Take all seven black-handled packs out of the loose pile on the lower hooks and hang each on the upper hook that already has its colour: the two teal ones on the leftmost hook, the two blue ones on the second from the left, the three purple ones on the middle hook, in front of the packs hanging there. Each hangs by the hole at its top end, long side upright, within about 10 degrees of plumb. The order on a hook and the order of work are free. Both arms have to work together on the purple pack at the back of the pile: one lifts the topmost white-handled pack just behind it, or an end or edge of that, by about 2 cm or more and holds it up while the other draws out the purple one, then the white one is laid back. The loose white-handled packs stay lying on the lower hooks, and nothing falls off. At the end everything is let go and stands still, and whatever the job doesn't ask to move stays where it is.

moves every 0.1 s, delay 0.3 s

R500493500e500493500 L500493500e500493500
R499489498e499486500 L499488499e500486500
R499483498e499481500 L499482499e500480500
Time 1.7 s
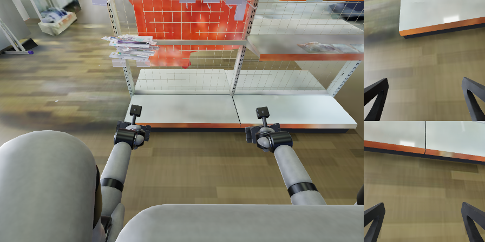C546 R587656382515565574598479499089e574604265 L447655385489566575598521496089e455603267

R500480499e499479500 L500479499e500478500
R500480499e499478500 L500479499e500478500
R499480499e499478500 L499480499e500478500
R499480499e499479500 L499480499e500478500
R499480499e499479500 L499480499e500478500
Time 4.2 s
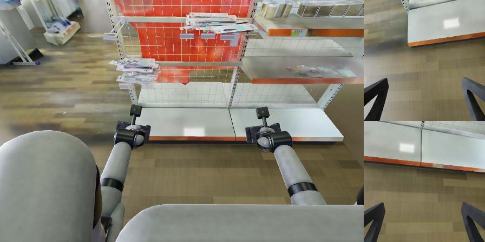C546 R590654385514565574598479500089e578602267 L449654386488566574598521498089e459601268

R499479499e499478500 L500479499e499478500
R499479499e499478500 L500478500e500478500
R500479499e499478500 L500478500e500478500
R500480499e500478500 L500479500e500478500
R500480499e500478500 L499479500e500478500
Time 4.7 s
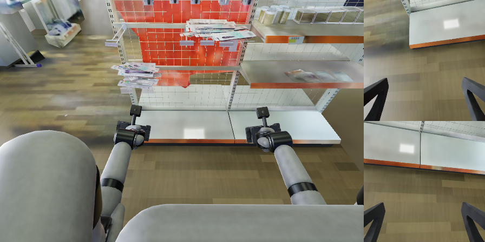C546 R586655383515565574598479499089e573603266 L446655386489566575598521496089e454603268

R500479499e499479500 L499478500e500478500
R500479499e499479500 L500478500e500478500
R500479500e499478500 L500479500e500478500
R499479500e499478500 L499479500e500478500
R499479499e500478500 L499478500e500478500
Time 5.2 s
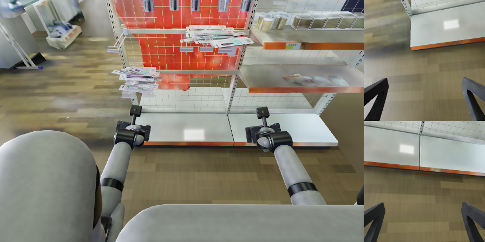C545 R592653386515565574598479499089e579601269 L452652388489566575598521497089e460600271

R500479499e500478500 L500478500e499478500
R500480499e499478500 L500478500e499478500
R499480499e499479500 L499478500e500478500
R500480499e499478500 L500478500e500478500
R500479499e499478500 L500478500e500478500
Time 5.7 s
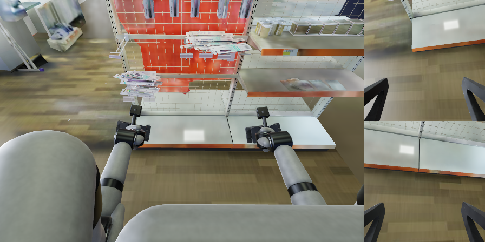C546 R585656386515565574598479499089e572604268 L445655388489566575598521496089e453603271

R500479499e499478500 L499479500e500478500
R500486499e500485500 L499486500e500485500
R500493499e500492500 L499492500e500492500
Re499498500 L500497500e500497500
Re499499500 Le500499499
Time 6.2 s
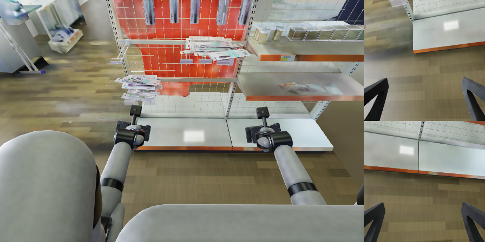C546 R591654382515565574598479499089e578602265 L451653385489566575598521496089e459601268

Re499499500 Le500499499
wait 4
R506498493500492498473
R512496486500485497473
R521496479500482495486
R522495478499482496500
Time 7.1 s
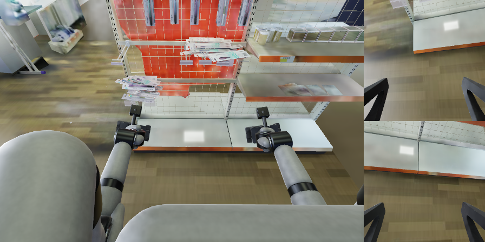C546 R591654382514565575598479501083e579602264 L451653385489566575598521496089e458601268

R519492478499482496500
R518490478499482496500
R516489477499481497500
R516489475498481497500
R516486474498481496500
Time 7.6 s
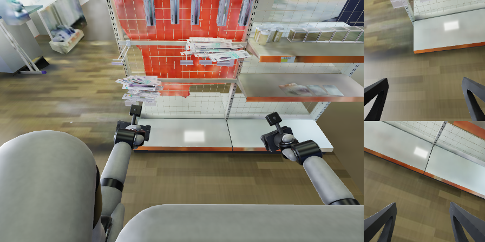C546 R598652374497566575593474527061e594598254 L451653386489566575598521496089e459601268

R514484474498481497500
R513482474497481497500
R512482473496481497500
R511479473496481497500
R510478472496482497500
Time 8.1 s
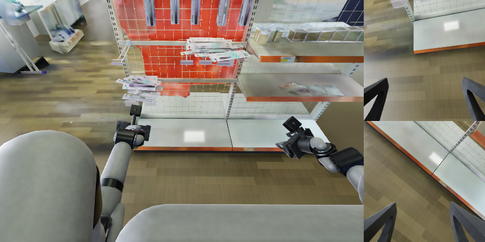C546 R607644361474568568575470559061e609587242 L451653386489566575598521496089e459601268

R508476472495482497500
R506476472494481497500
R506473474494481497500
R507472475494482497500
R508471477493483496500
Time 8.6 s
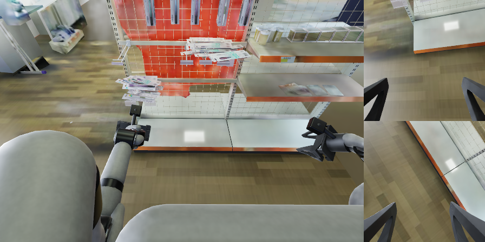C546 R613633349460574555554471579061e617577235 L451653386489566575598521496089e459601268

R507470478493483496500
R506466481493483496500
R506465482493484496500
R503479491496490498500
R501492499499497499500
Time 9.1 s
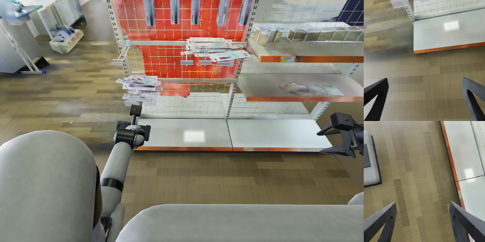C546 R616616336450582528520479596061e620571233 L451653386489566575598521496089e459601268

hold
hold
hold
hold
B505499502
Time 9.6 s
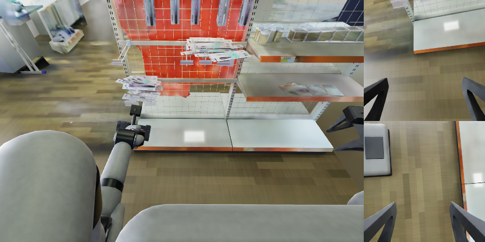C545 R613611333450585519508483598061e616571234 L446656385489566575598521496089e454604268

B510499505
B515498506
B518498507
B519497507
B519497507
B519497507
B519497507
B519497507
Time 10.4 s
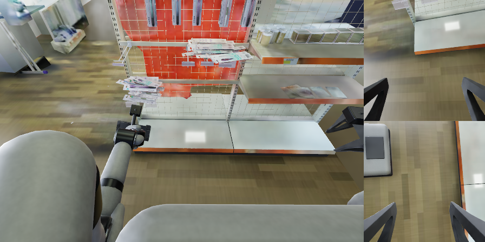C546 R612610340450585518507484598061e617570241 L445655390488566575598521497089e454603272

B519497507
B519497507
B519497507
B519497507
B519497507
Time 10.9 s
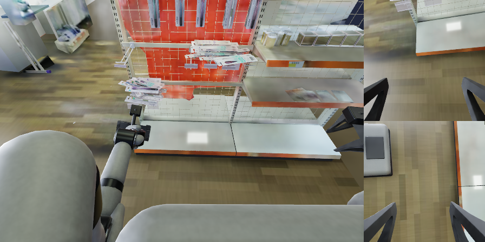C546 R613613335450585518508484598061e617572236 L447657387489566575598521496089e454605269

B519497507
B519497507
B519497508
B519497508
B519497508
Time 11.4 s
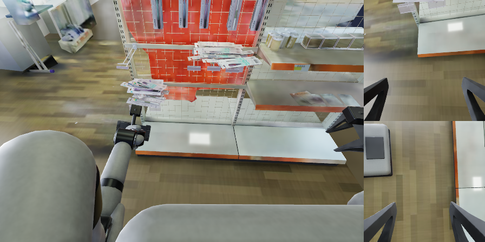C546 R612610336450585518508484598061e616569238 L446654388489566575598521496089e453602271

B519497507
B519497507
B519497507
B519497507
B519497507
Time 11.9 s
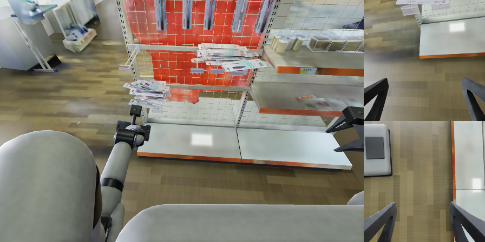C547 R615613333450585518508484598061e618572235 L448657386489566575598521496089e456605268

B519497507
B519497507
B519497507
B519497507
B519497507
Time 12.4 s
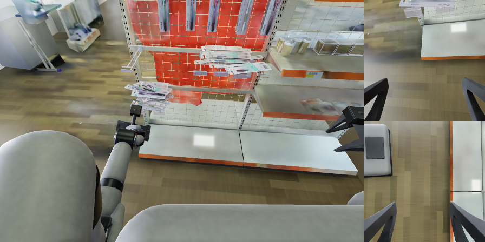C546 R616610334450585518507484598061e620569236 L448654386488566575598521497089e457602268

B519497507
B519497508
B519497508
B519497507
B519496507
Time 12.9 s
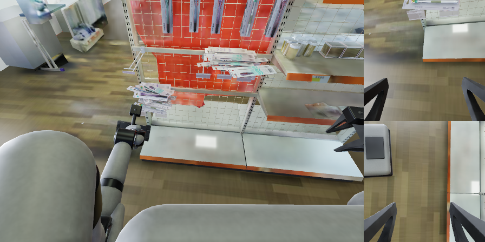C546 R615610337450585518507484598061e620569239 L448654387488566575598521498089e457602270

B519496507
B519497507
B519497507
B519497507
B519497507
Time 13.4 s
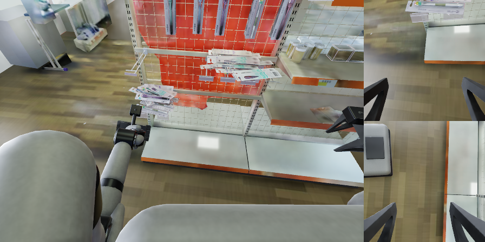C546 R615612335450585518508484598061e618571236 L448656387489566575598521496089e456605270

B519497508
B519497507
B519497507
B519498507
B519498507
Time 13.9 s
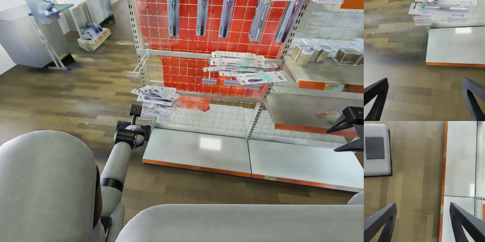C546 R615609335450585518508484598061e619568236 L449653387489566575598521496089e456601270

B519498508
B519498507
B519498507
B519498507
B519498507
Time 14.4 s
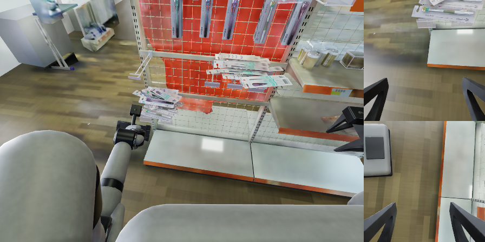C546 R615610333450585519509484598061e618569235 L448654386489566575598521496089e455602269

B519498507
B519498507
B520499507
B520499508
B520499508
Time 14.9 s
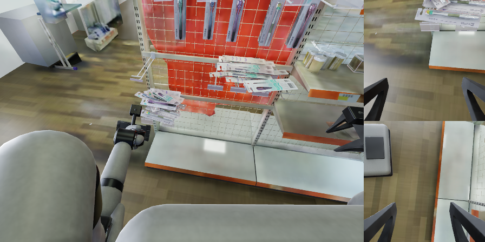C546 R615609338450585518507484598061e620568239 L448653389488566575598521497089e457601271

B519498507
B519498507
B519498507
B519498507
B519499507
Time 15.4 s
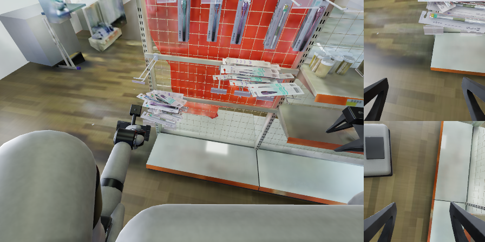C546 R614610335450585518507484598061e618569237 L446654386488566575598521497089e455603269

B519499507
B519499507
B519498507
B520498508
B520498508
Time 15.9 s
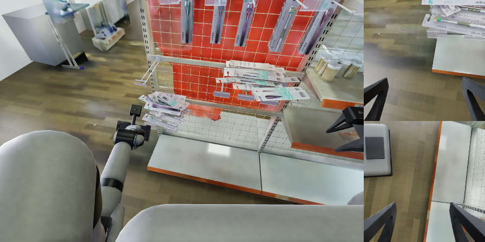C546 R612608337450585518508484598061e616567239 L445652389489566575598521497089e453601271

B520498507
B519499507
B519499507
B519499507
B519498507
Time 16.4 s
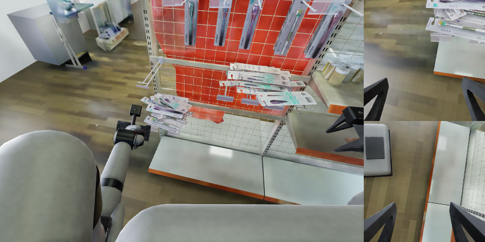C546 R620612336450585518508484598061e624572238 L453656387489566575598521497089e461605270

B519498507
B519498507
B519498507
B520498508
B520498508
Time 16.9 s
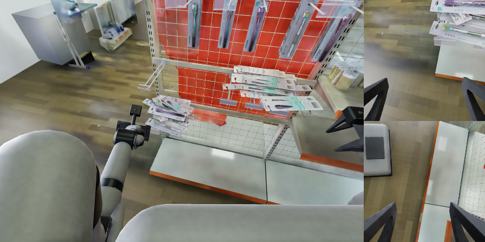C546 R616609333450585518508484598061e620568235 L449653386489566575598521496089e457601268

B520498507
B519499507
B519499507
B519499507
B519498507
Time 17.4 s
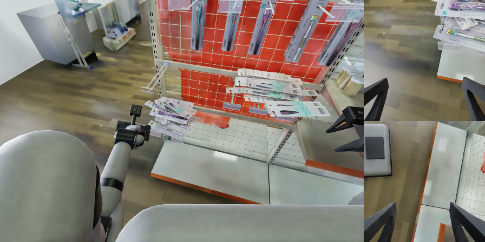C547 R612611335450585518508484598061e615570237 L445655388489566575598521496089e453603270

B519498507
B519498507
B519498507
B520498508
B520498508
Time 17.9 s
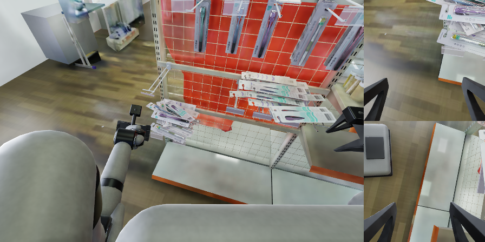C547 R615609336450585518507484598061e620568238 L447653387488566575598521497089e456601269

B520498507
B519499507
B519499507
B519499507
B519498507
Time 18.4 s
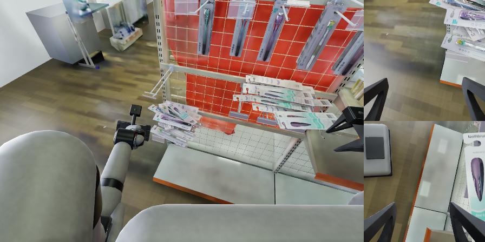C545 R618609337450585518507484598061e622568238 L450653387488566575598521497089e459601270

B520498507
B520498507
B519498507
B519498507
B519498507
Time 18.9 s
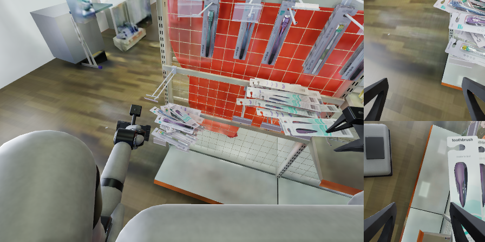C546 R612609336450585518508484598061e615568238 L445653389489566575598521496089e453601271

B519498508
B520498507
B520498507
B520498507
B519498507
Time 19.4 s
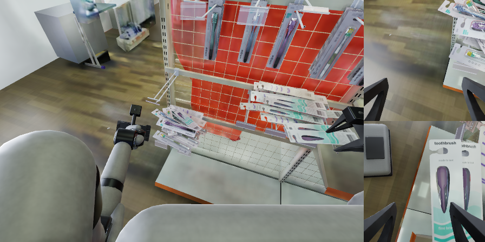C547 R616606334450585518508484598061e619565235 L449650387489566575598521496089e457598269

B514499505
B509500503
hold
hold
hold
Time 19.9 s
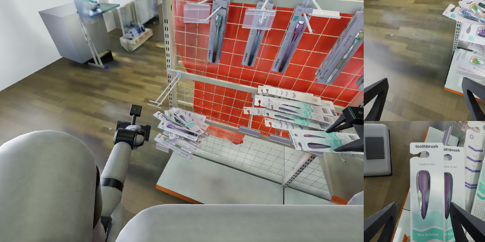C546 R616612335450585518507484598061e620571236 L448656386488566575598521497089e457604268

hold
R498506502500500501500
R496512504
R497513504500499501500
R500506504
R502503505
R502503504e504491503
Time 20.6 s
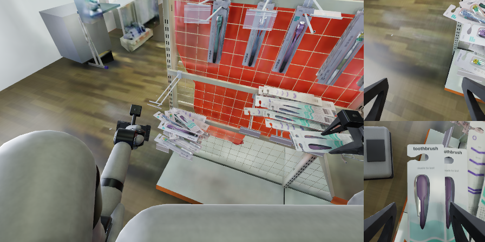C546 R614615335448584517508485599061e620571237 L449656386488566575598521497089e457604268

R502505502e504491502
R501505500
R501504501
R500506501
R501505502
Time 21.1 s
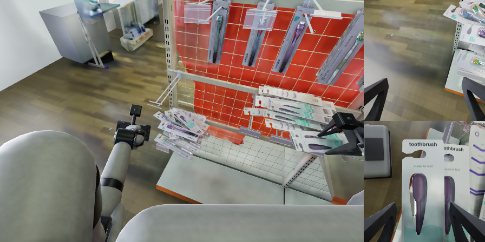C546 R614619336448584517507484599061e621569239 L449656386488566575598521497089e457604268

R502502502
R502499501
R502499501
R502499500
R502499500
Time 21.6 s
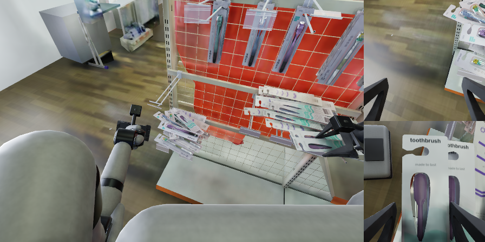C546 R614622336448584517507485599062e622568239 L449656386488566575598521497089e457604268

R502498501
R501498501
hold
hold
hold
R500499500500500501479
R500499500500500501479
R500499499500500500488
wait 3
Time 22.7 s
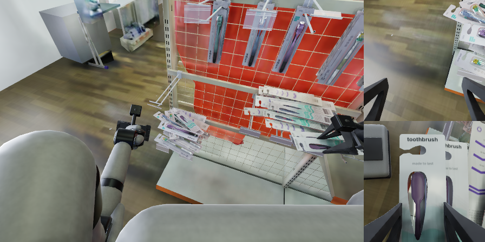C546 R614622337448584518507484598045e622568239 L449656386488566575598521497089e457604268

R500500500500500500506
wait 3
R499491498
R498484496
R497480496
R497480495
R498489496
R498496499
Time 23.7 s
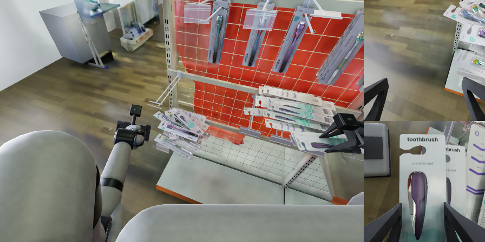C546 R614618336449584518506483598045e621569238 L449656386488566575598521497089e457604268

R498499499
R498499500
R498499500
R498498500
R499498500
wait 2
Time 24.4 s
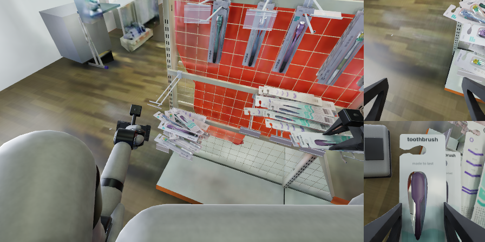C546 R614614335449584518506483598045e621570237 L449656386488566575598521497089e457604268

hold
R494490506505504504500
R489481513511507508500
R487475517515508510500
R489475516515509510500
R489474515515509510500
R490474514514508510500
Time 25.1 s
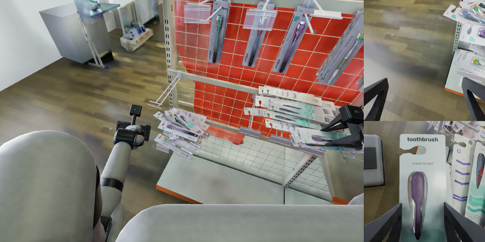C546 R610610338444578528513476596045e619573234 L449656386488566575598521497089e457604268

R491475513514508511500
R491475514514509511500
R490476514514509511500e485519496
R491477513514508511500e484520498
R492479512514509511500
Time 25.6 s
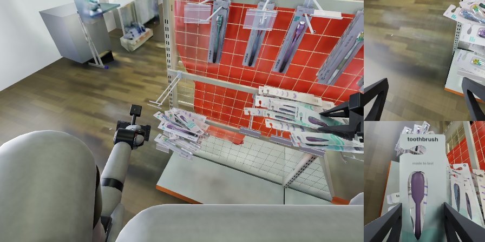C546 R605599345437556553533458584045e614580230 L449656386488566575598521497089e457604268

R492479512513509510500
R490480512513508511500
R490480512514508511500
R490482512514509511500
R490482511514509511500
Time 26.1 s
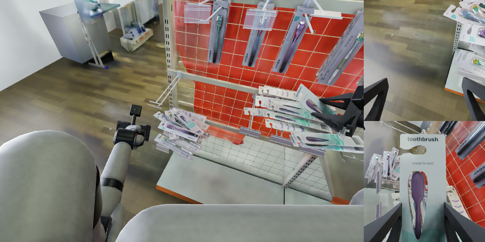C546 R600590351438530573555450567045e607589228 L449656386488566575598521497089e457604268

R491483511513509511500
R491485511513509510500
R490485511513509510500
R490486510513510511500
R491485509512510511500
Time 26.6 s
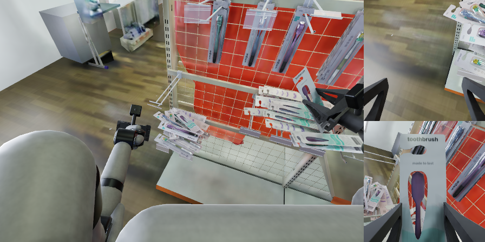C546 R595583357448500585575452546045e600597229 L449656386488566575598521497089e457604268

R490486508512510511500
R490485507512510511500
R490485506512510512500
R491483504511511512500
R490482503510511512500
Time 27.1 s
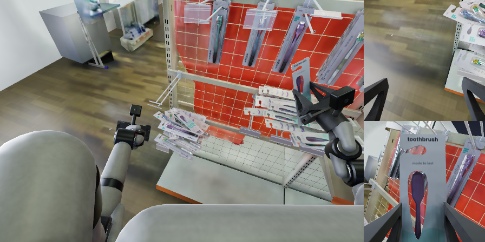C546 R590580361464476590589462526045e591603232 L449656386488566575598521497089e457604268

R490479500509511513500
R491478498508511513500
R491475495506511514500
R492475493504512514500
R496482494503507508500
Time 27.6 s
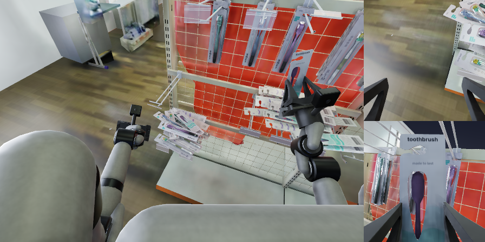C546 R584573363491454588599484502045e578610236 L449656386488566575598521497089e457604268

R501494498501503502500
R503499500
hold
hold
hold
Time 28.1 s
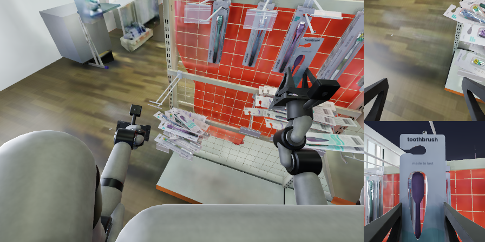C546 R580565361508449586600501491045e570612238 L449656386488566575598521497089e457604268

hold
R503491498498500500500
R505484497496500500500
R503478496
R500483499e491501504
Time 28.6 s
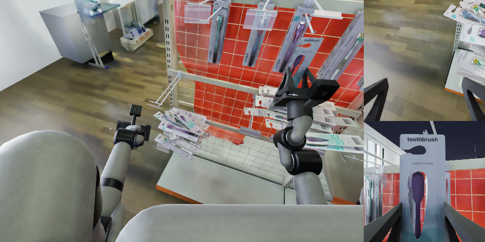C546 R581565362509450586599500490045e570612238 L449656386488566575598521497089e457604268

R499490501e490501504
R500492500
R500496500
R499496500
R499496500
